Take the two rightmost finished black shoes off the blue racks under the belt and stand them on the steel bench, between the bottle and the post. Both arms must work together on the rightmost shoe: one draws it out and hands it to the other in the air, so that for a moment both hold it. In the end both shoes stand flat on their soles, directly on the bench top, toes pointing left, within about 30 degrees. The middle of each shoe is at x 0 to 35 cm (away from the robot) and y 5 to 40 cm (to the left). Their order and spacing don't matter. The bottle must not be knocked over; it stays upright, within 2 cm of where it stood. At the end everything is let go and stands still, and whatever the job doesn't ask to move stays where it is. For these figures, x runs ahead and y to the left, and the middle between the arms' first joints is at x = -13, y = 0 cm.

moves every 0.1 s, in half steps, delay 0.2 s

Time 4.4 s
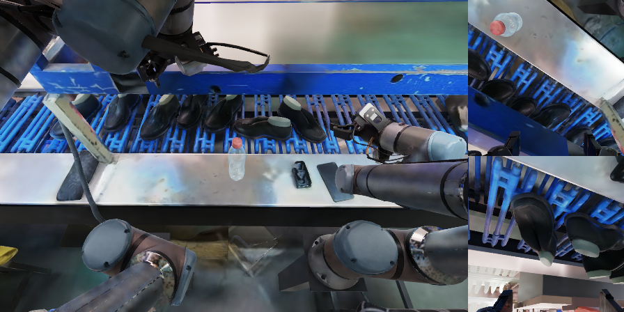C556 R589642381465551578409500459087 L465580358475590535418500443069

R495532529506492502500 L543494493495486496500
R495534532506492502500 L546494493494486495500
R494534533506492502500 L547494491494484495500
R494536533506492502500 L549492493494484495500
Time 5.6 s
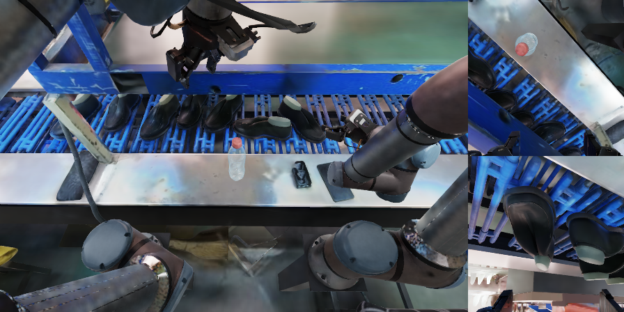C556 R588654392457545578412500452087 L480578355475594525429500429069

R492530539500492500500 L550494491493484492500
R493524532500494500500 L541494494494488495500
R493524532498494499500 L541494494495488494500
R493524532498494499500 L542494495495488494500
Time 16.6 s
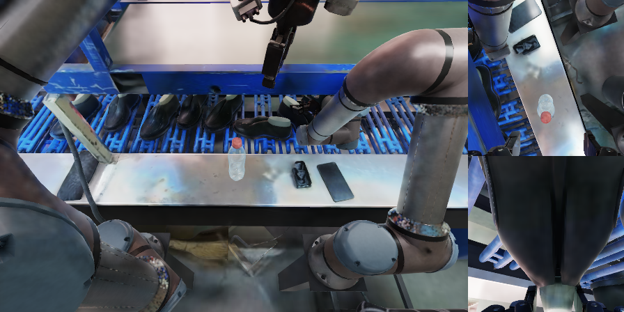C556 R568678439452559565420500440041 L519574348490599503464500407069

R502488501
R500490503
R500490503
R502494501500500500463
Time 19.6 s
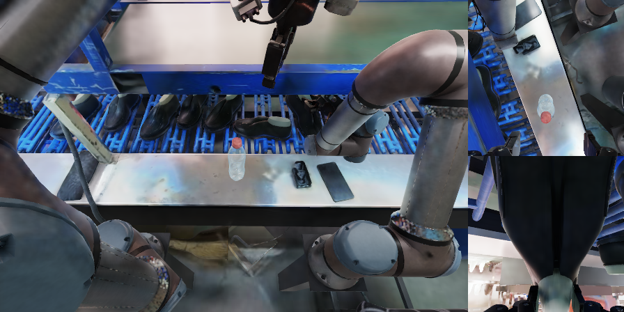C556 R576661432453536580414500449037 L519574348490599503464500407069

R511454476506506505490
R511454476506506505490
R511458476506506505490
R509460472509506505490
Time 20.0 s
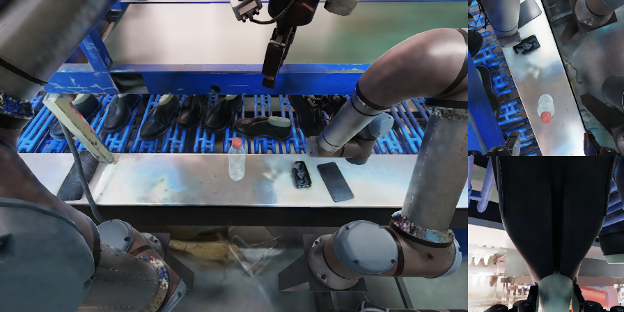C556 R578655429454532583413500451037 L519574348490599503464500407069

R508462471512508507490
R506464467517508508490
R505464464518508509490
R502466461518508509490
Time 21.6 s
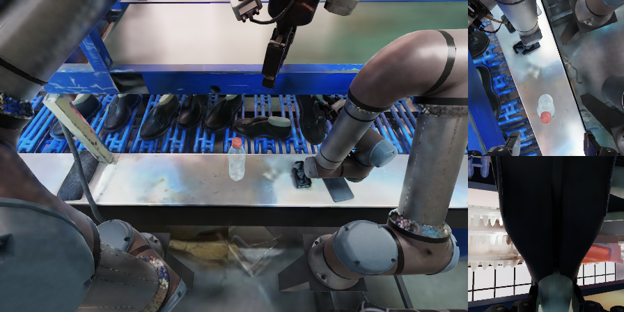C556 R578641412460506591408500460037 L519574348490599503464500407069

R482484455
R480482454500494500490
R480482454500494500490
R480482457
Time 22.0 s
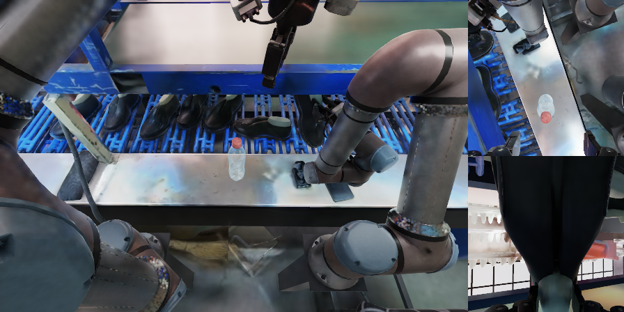C556 R576639407459504591409500459037 L519574348490599503464500407069

R479484458498492499490
R478484457497488498490
R478484457492486497490
R476486456491484495490
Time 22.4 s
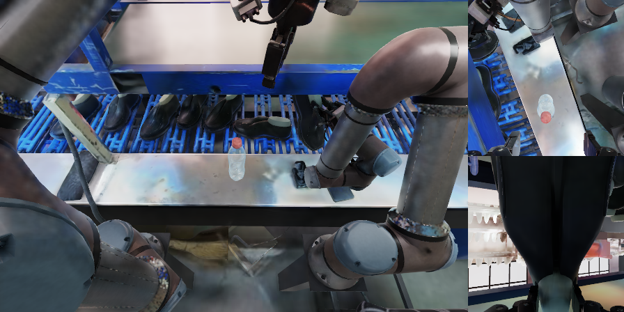C556 R574637402456505590410500456037 L519574348490599503464500407069

R477486454491484495490
R476486456491484495490
R478488457491484495490
R476490459491484495490
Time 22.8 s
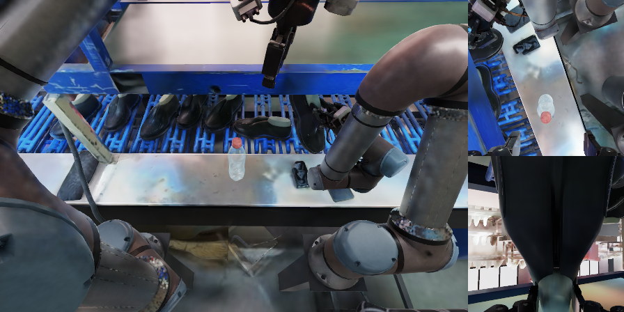C556 R570635396450509586413500450037 L519574348490599503464500407069

R476490459491484495490
R475490458491484495490
R473492456492482494490
R473492456491482493490
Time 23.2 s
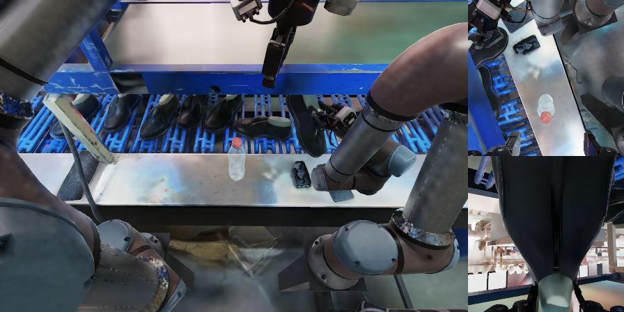C556 R567634391445513582417500444037 L519574348490599503464500407069

R473492456491482493490
R477492462492484494490
R477494462492484494490
R474494462492484494490
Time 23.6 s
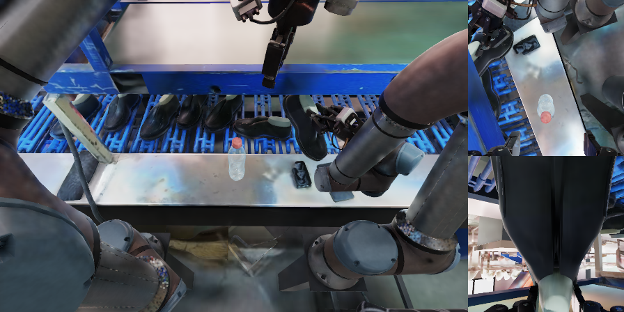C556 R565633387440517578421500439037 L519574348490599503464500407069

R472494461492482494490
R471494459492482494490
R469492458492482494490
R468492457492480494490
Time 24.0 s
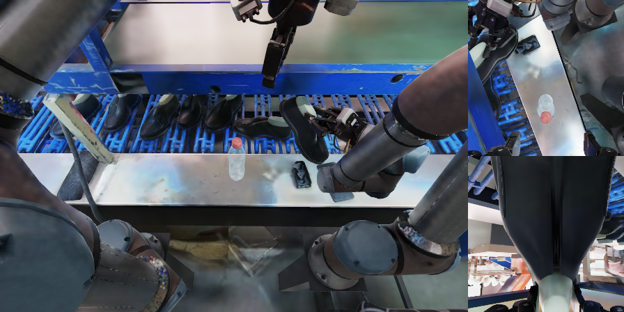C556 R562632383435521573425500434037 L519574348490599503464500407069

R473494466494484495490
R473494466494484495490
R472494468495484496490
R470492464495482496490
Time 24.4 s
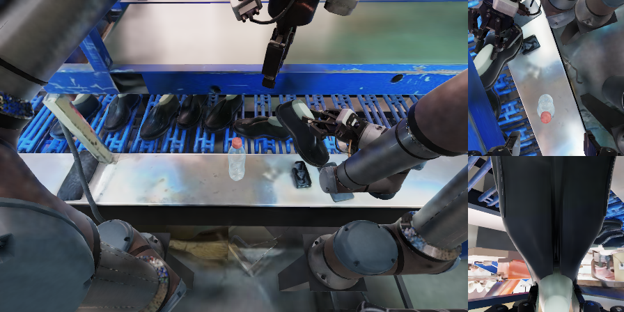C556 R558631378431525568430500428037 L519574348490599503464500407069

R468492463495482494490
R467490461495480494490
R465490460495480494490
R469492465496482495490
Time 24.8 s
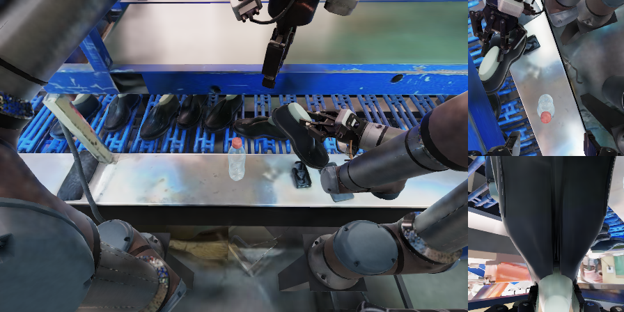C556 R555630374427527562435500424037 L519574348490599503464500407069

R469490465495484496490
R467488467497484498490
R467486467497484498490
R466484466497484498490
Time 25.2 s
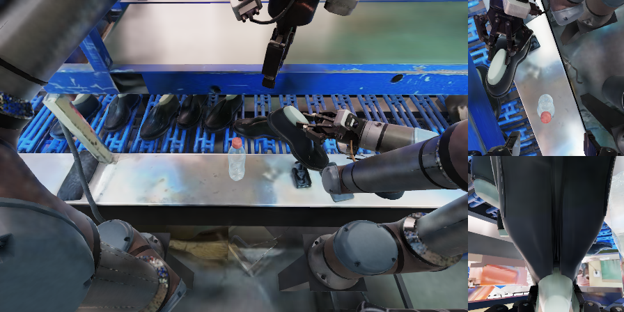C556 R551629370423530556441500419037 L519574348490599503464500407069

R466484466497484498490
R464482465497484498490
R464482465497484498490
R469484468498486499490
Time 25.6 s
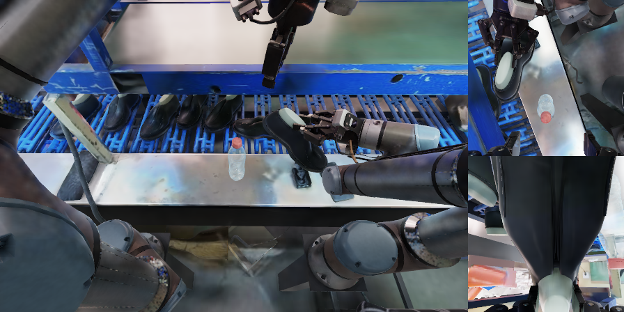C556 R547627367420532551447500415037 L519574348490599503464500407069

R468482470498488499490
R468480473500490500490
R468476473500490500490
R467476474502490501490
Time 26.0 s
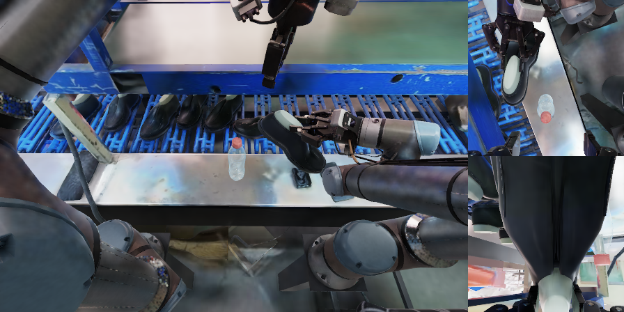C556 R543625363417533546452500412037 L519574348490599503464500407069

R467474474500490503490
R467474474500490503490
R467472474500492503490
R468474475500492503490
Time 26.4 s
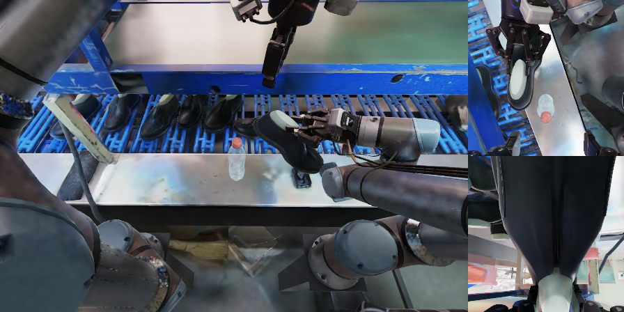C556 R539622360415532542456500410037 L519574348490599503464500407069

R469472478500494503490
R468472480500494503490
R468470480502494504490
R466468481501494506490
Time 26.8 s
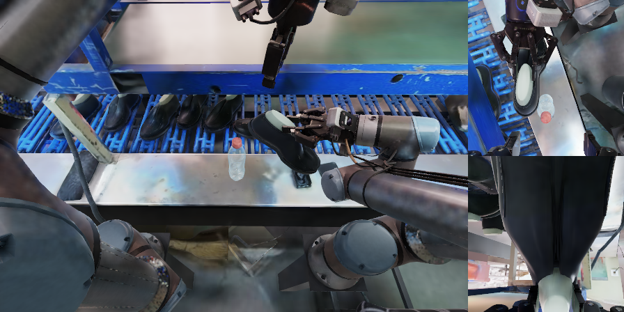C556 R535618357413531540459500409037 L519574348490599503464500407069

R468466483502496507490
R468466483502496507490
R468464483502496507490
R468466483502496507490
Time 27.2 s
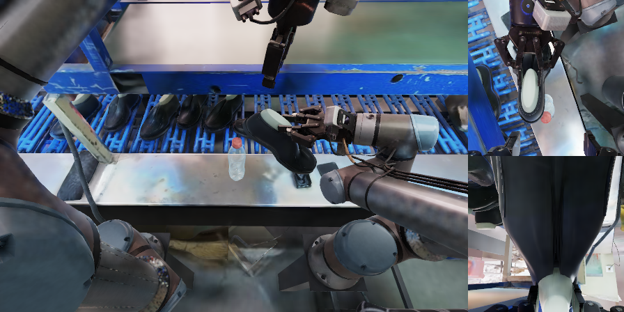C556 R531614354412529538461500408037 L519574348490599503464500407069

R468466483502496507490
R470466484504496508490
R468464485504496508490
R468464485504498508490
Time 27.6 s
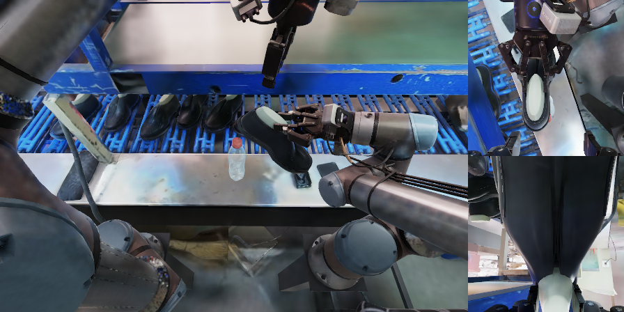C556 R528611353411526537462500407037 L519574348490599503464500407069

R467464484503498510490
R467464484503498510490
R467464484503498510490
R470466484503498510490
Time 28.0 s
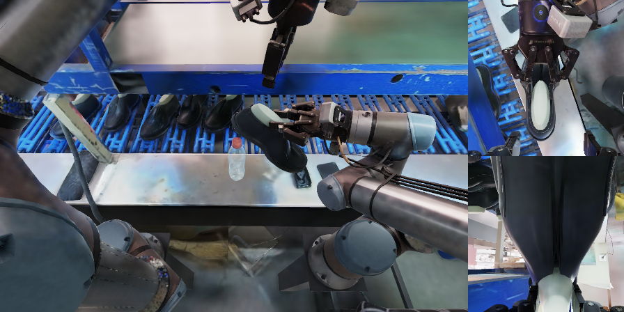C556 R524607351409523536463500407037 L519574348490599503464500407069

R477474487502498507490
R486482492
R491490495
R497496498
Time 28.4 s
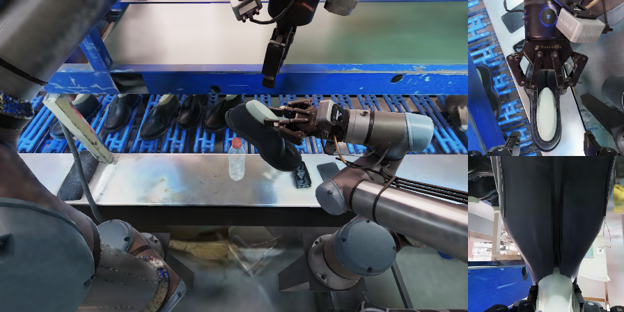C556 R520603349408519535464500407037 L519574348490599503464500407069

hold
hold
hold
hold
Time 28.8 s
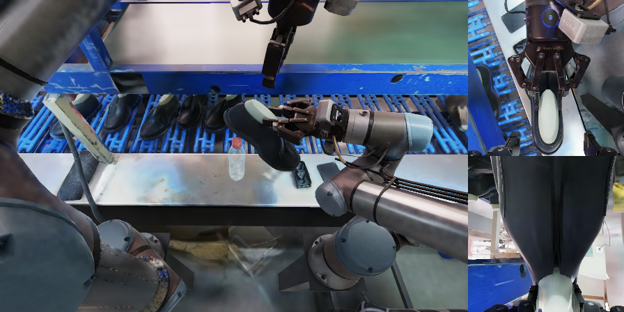C556 R520602349408518535464500407037 L519574348490599503464500407069

hold
L498512503
L495524504502498501500
L492534504502498504500
L491540505504498505500
L488544506504498505500
L488546506502498507500
L489548504502498507500
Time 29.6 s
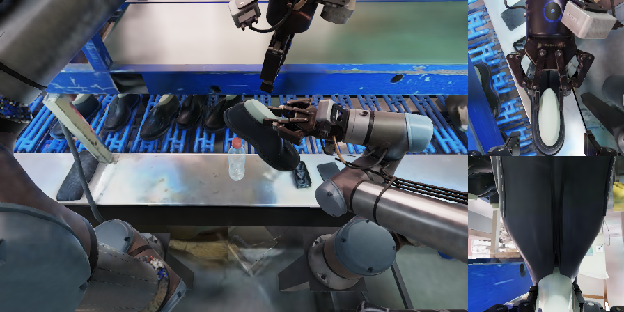C556 R520602349408518535464500407037 L518577349489599504465500406069

L489542504502498507500
L490542503
L490542503
L492542501
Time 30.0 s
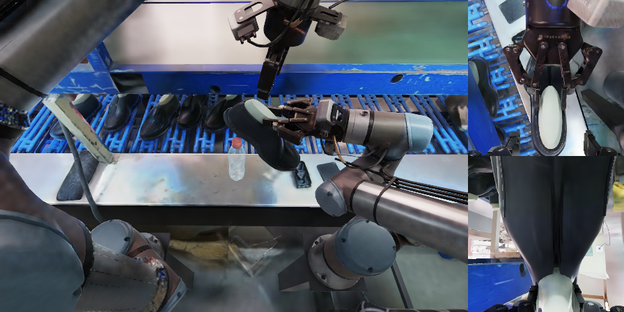C556 R520602349408518535464500407037 L517583350486599505465500406069

L493542502
L493538502
L492536504
L492532504
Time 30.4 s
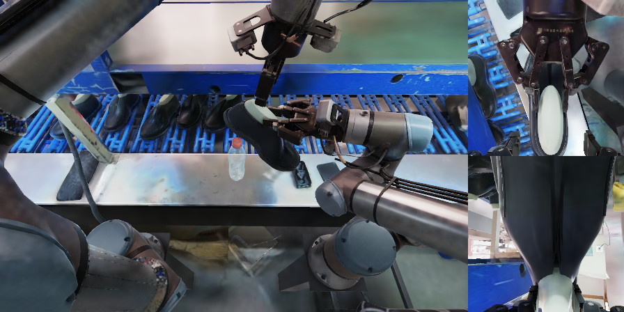C556 R520602349408518535464500407037 L516588350485599505466500406069

L493530502
L493526502
L495524504
L495522504
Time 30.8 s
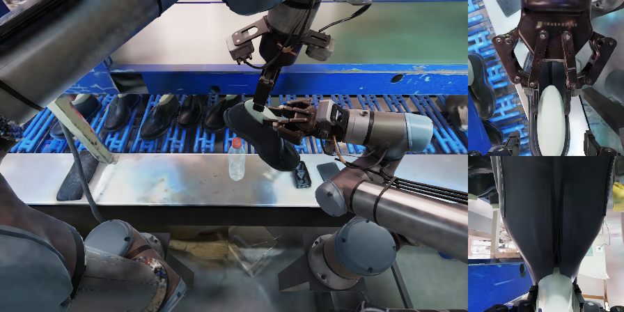C556 R520602349408518535464500407037 L515592350485599505466500406069

L496520502
L496516502502500501500
L496514502
L497512500
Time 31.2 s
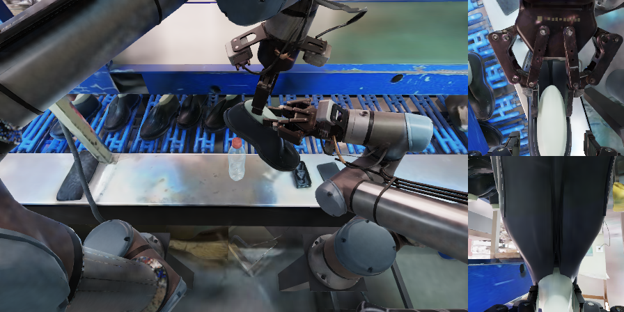C556 R520602349408518535464500407037 L515594351485599505466500406069

L497512500
L497512500
L497510500
L497510500
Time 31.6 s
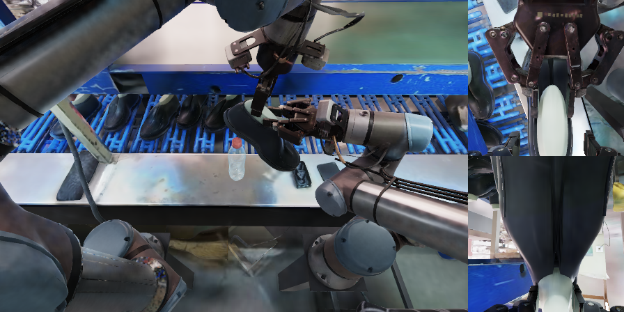C556 R520602349408518535464500407037 L515596351485599506466500406069

L497508500
L497506500
L497506500
L499508502
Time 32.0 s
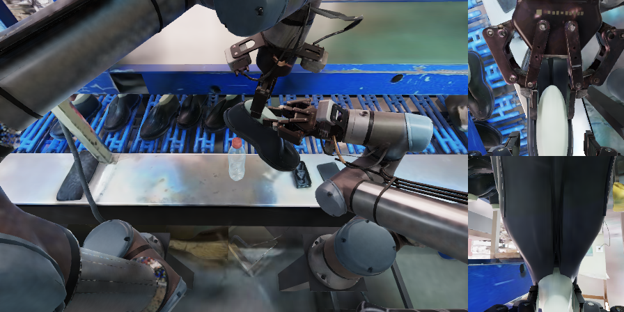C556 R520602349408518535464500407037 L514597351484599506466500406069

L499508502
L499508502
L497508500
L497506500
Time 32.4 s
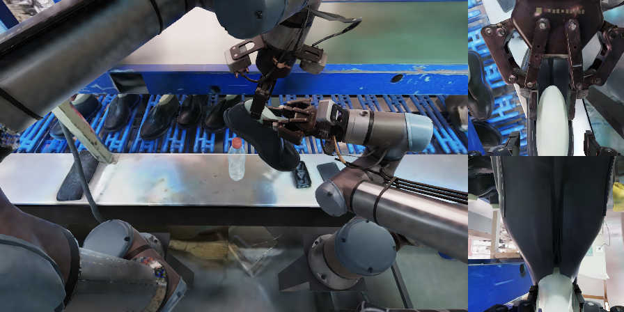C556 R520602349408518535464500407037 L514598351484599506466500406069

L497506500
L497508500
L499506502
L499504502
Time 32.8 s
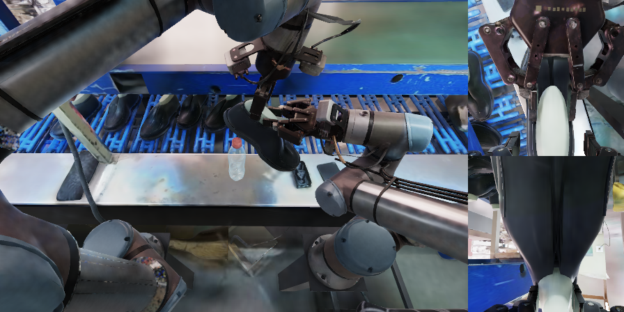C556 R520602349408518535464500407037 L514599351484599506466500406069

hold
L500502500500500500460
L500500500500500500460
L500500500500500500460
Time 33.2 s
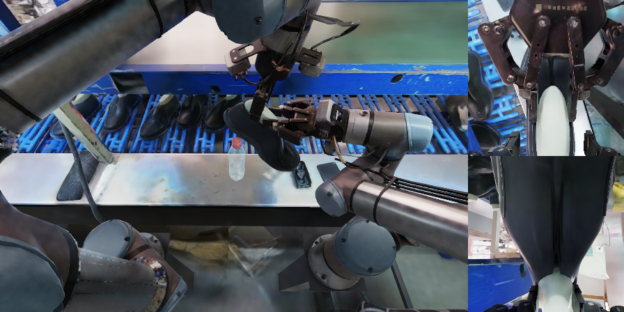C556 R520602349408518535464500407037 L514599351485599506466500406069

hold
L500500500500500500460
L500500500500500500462
L500500500500500500463
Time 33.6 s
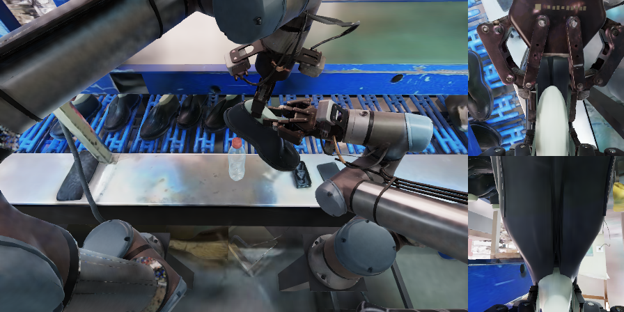C556 R520602349408518535464500407037 L514600351484599506466500406037

L500500500500500500463
L500500500500500500463
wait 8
R498498499500500500533
R498498499500500500533
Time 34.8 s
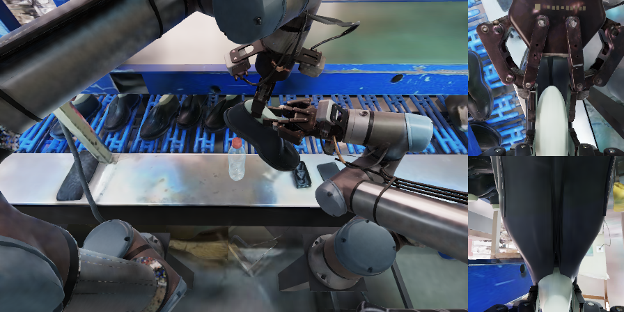C556 R520602349408518535464500407037 L514600351484599506466500406037

R498500499500500500533
R498500499500500500533
R500500500500500500533
R502502501500500500516
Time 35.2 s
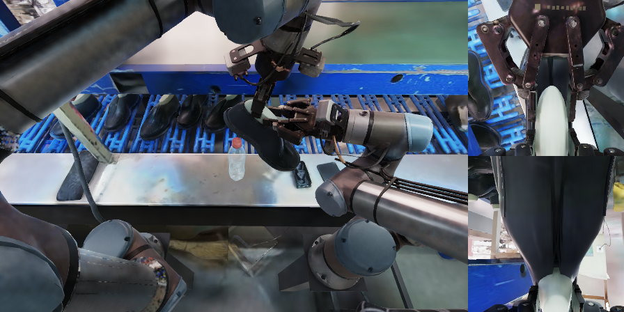C556 R520602349408518535464500407045 L514600351484599506466500406037

hold
hold
hold
hold
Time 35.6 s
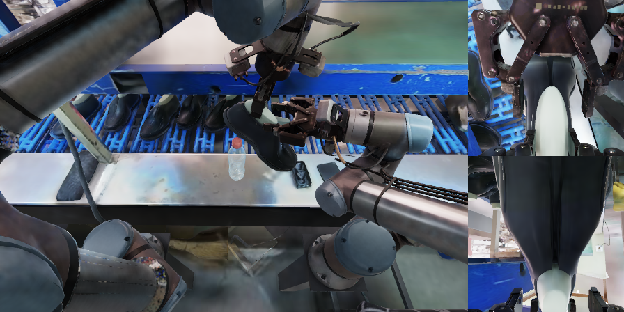C556 R520602349408518535464500407070 L514600351484599506466500406037

hold
hold
hold
hold
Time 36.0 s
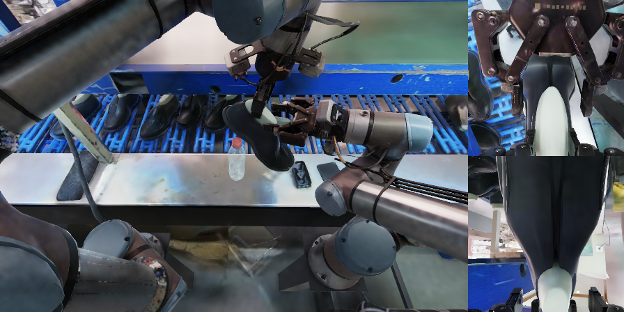C556 R520602349408518535464500407069 L514600351484599506466500406037

hold
hold
hold
R511498496500500500518
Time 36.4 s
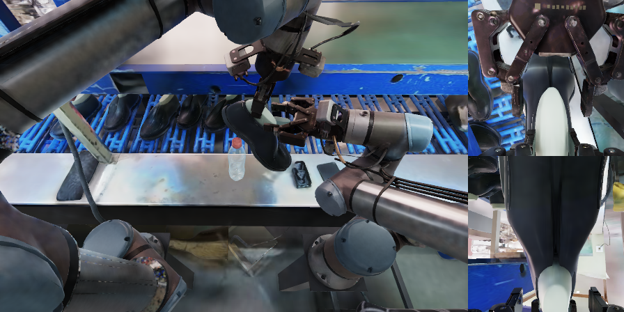C556 R520602349408518535464500407069 L514600351484599505466500406037

R522496492500500500518
R533494487500500500518
R539492485500500500518
R542492485500500500510
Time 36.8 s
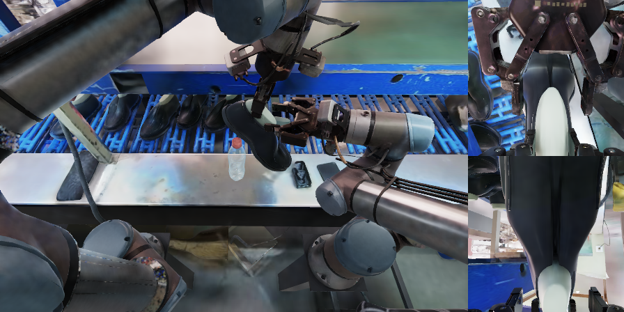C556 R521602348408518535465500406073 L514600351484599506466500406037

R544492483
R546492483
R542492485
R538502494500502497500 L491498493500510500490
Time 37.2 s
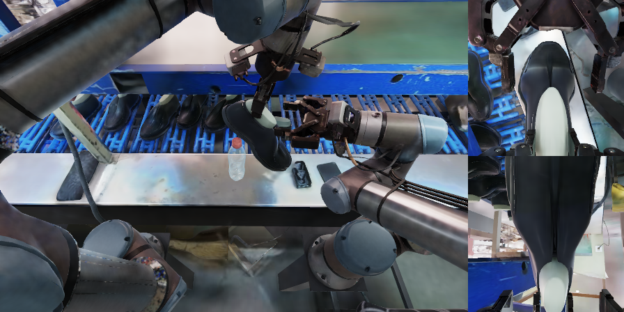C556 R526601347408518535465500406087 L514600351484599506466500406037

R532510505498506493500 L483498486500520500490
R530520513497508490500 L474496478500530500490
R522518514496506492500 L476496479500526500490
R520522516496506492500 L472498478500530500490
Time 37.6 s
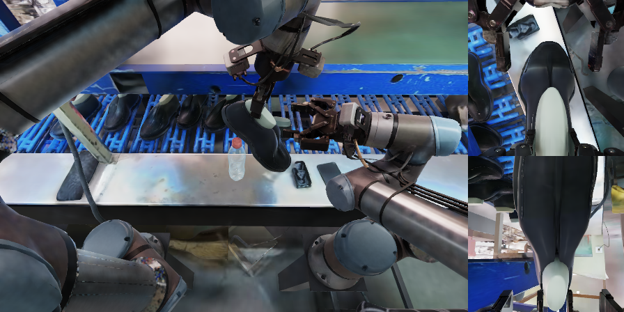C556 R530601346408519536464500407087 L513599350485599506463500407037

R521526519496506492500 L470498477500534500490
R520530520496506489500 L467498474500538500490
R523534523496508489500 L463498473500542500490
R523536526496508489500 L461498472500542500490
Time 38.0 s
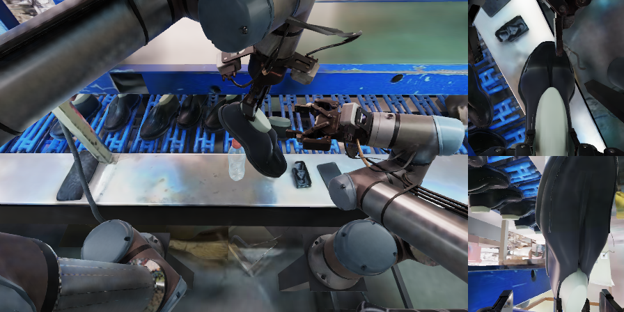C556 R533604347410523538461500408087 L510599348486599508451500413037

R525536527495508491500 L458500472500544500490
R520528520496506492500 L467500477500534500490
R520528520496506495500 L466502479500534500490
R520528520496504495500 L465502480500534500490
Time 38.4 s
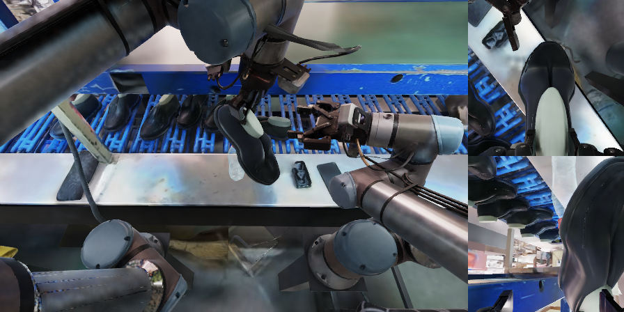C556 R536608350413527540458500409087 L506599344487599510437500422037

R521532522496504495500 L460504479500536500490
R520528520496504495500 L465504483500532500490
R520528520498504496500 L464506485500532500490
R521530522498504496500 L461506485500532500490
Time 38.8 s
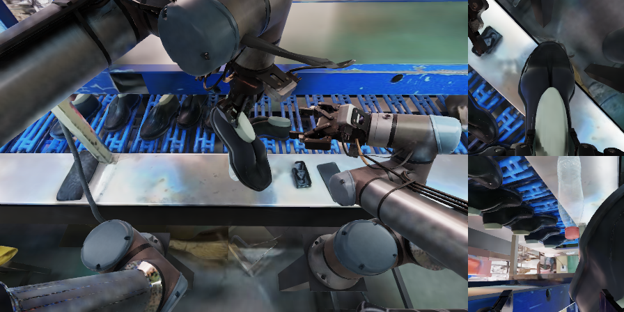C556 R538612353414530541457500410087 L502599342489599512426500432037

R523532523498504496500 L458508485500534500490
R520530520 L461508488500532500490
R521530522498504496500 L459510488498532499490
R520532523 L457510490498532499490
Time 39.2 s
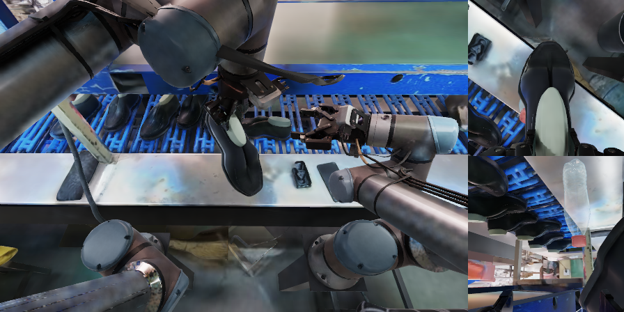C556 R540615355415532542455500411087 L497599340491599513418500443037

R522534524498504496500 L456512488498534499490
R519532525 L457512490500534500490
R520532526 L456512491500534500490
R519532528500504497500 L457514494500534500490
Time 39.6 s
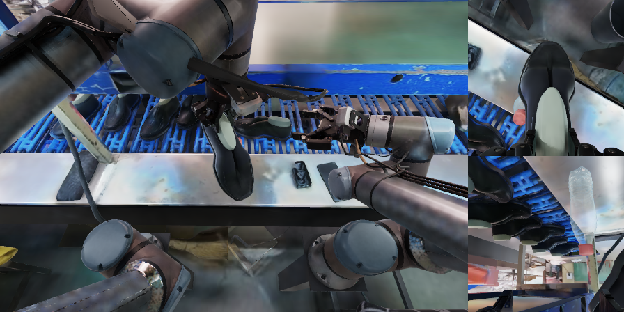C556 R543619358416534543454500411087 L492601339493599513411500454037

R521532529 L455514493500532500490
R521534529 L454516494500534500490
R516526522 L465512496500526500490
R514526524 L465512496500526500490
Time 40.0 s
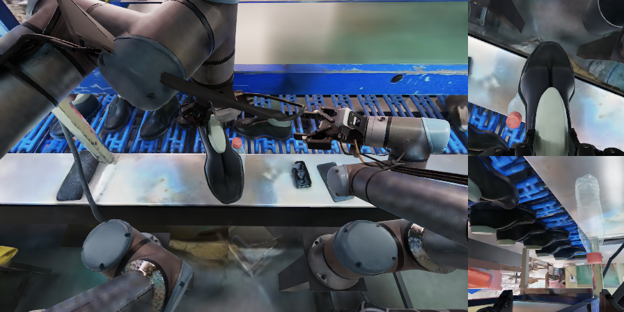C556 R545624361417535544453500412087 L487602338495599514406500467037

R514526524500502500500 L464514497500526500490
R515530527498504499500 L460514496500528500490
R515532529 L457516497498530499490
R513526525 L464514497498524499490
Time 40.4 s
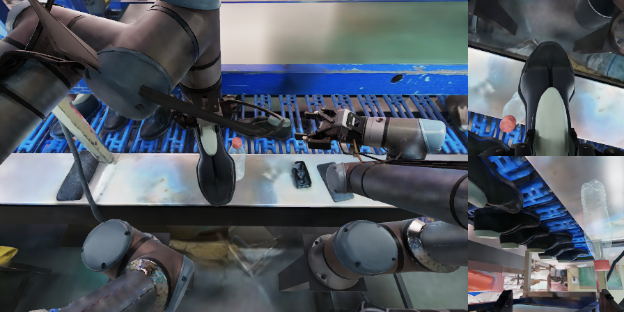C556 R547627363418535545452500412087 L482603338496599515402500478037

R513528525 L464514497500524500490
R513528525 L462516496500526500490
R513530528501502498500 L460516496500528500490
R515534529 L457518497500530500490
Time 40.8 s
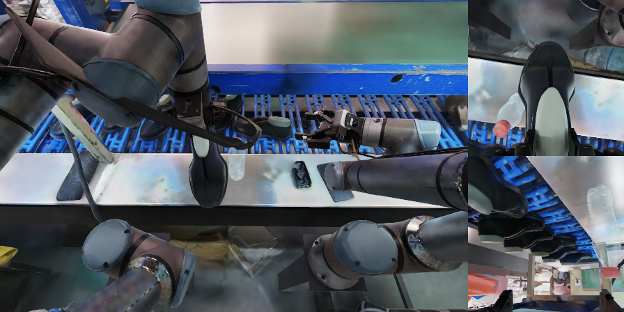C556 R549631367419536546451499413087 L478605338498599515401500489037

R512528527 L463516499500526500490
R512530527 L461516498500526500490
R511530529500502500500 L460516499500526500490
R512532530 L458518498500528500490
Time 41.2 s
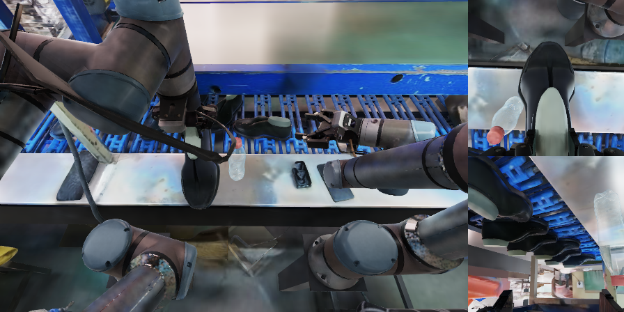C556 R550634370419536546450500413087 L473607338500599515400500501037

R511534531500504500500 L456518498498528499490
R511530529 L461518498498526499490
R511532529 L460518499498526499490
R511532529 L460518499500526500490
